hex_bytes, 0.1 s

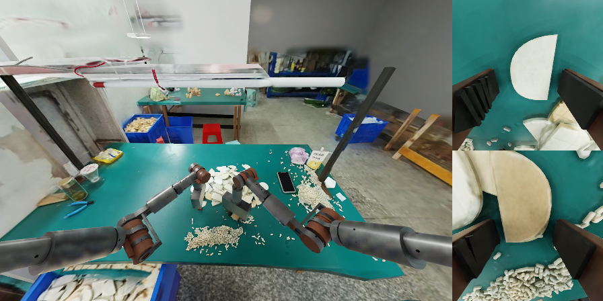R 45 763 406, -1 100 0, 82 1 -57, 57. L -150 763 486, 1 100 0, 7 0 100, 62. Base. Camera 781, 0 61 79, 100 1 0

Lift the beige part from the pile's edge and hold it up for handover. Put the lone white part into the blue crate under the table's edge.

8038227FC7E2803812A518018067FD8008047F4A2F800800800
